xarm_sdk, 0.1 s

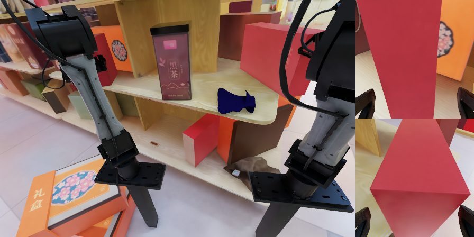R 300 -317 178, 87 32 -36, 37 -92 8, 97. L 413 527 133, 97 25 -7, 25 -97 1, 90. Camera -256 -3 319, 78 19 -59, 17 -98 -9
right.set_servo_cartesian([300.0, -316.9, 178.3, 167.0, -68.1, 34.0])
right.set_gripper_position(841)
left.set_servo_cartesian([413.4, 527.4, 132.9, 173.6, -85.7, 20.7])
left.set_gripper_position(782)

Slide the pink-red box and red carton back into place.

right.set_servo_cartesian([320.2, -315.6, 154.5, 181.0, -65.6, 17.8])
right.set_gripper_position(850)
left.set_servo_cartesian([434.1, 536.6, 129.5, 175.5, -86.5, 19.7])
left.set_gripper_position(777)
